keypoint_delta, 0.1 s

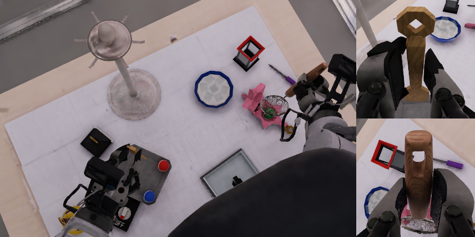R 294 928 293, 1 59 81, 86 40 -30, 23. L -95 902 122, 42 22 88, 90 2 -44, 14. Camera 1134, 0 98 21, 100 0 0

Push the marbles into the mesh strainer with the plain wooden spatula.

R485486502512530478485519482 L486499503517503485545503479
